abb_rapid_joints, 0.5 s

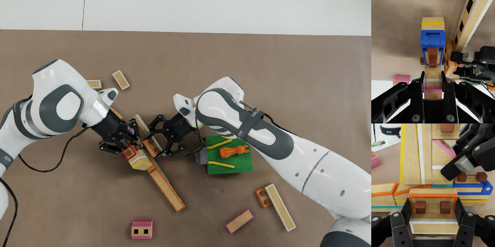R joints -3 53 40 -86 40 114 -121, 490 97 53, -54 76 -37, 81 58 0, 63. L joints -3 23 -14 -102 -31 96 -35, 483 149 90, -52 -49 -70, 58 -81 13, 32. Camera 452 1 864, 15 -2 -99, 0 -100 2
T_ROB_R: MoveAbsJ [-3.3,52.9,39.6,-86.3,40.5,114.0,-120.9], vmax, fine, tool0;
T_ROB_R: g_MoveTo 63.3;
T_ROB_L: MoveAbsJ [-3.4,23.3,-14.2,-102.1,-31.5,95.9,-34.5], vmax, fine, tool0;
T_ROB_L: g_MoveTo 31.7;

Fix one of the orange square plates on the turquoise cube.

T_ROB_R: MoveAbsJ [-2.7,52.8,39.1,-85.9,39.5,113.9,-120.0], vmax, fine, tool0;
T_ROB_R: g_MoveTo 22.9;
T_ROB_L: g_MoveTo 0.0;
